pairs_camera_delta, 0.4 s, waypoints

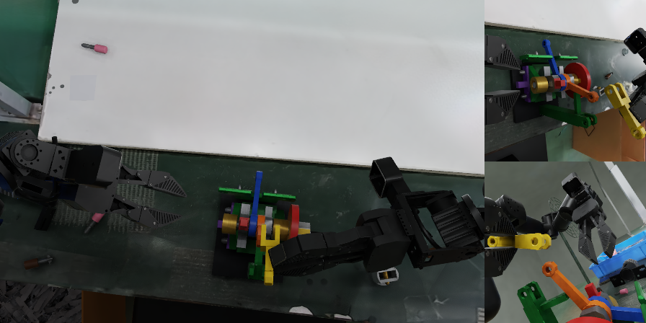R 51 137 660, -98 17 -10, 3 65 76, 14. L -110 68 760, 70 27 67, -20 96 -18, 28. Camera 893, 0 -19 -98

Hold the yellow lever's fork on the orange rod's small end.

R: position x=-12 y=+10 z=+3 rotation rx=-3.9 ry=-2.2 rz=+3.3 grip=-14 | L: position x=+0 y=+0 z=+0 rotation rx=+0.0 ry=-0.1 rz=+0.0 grip=+1
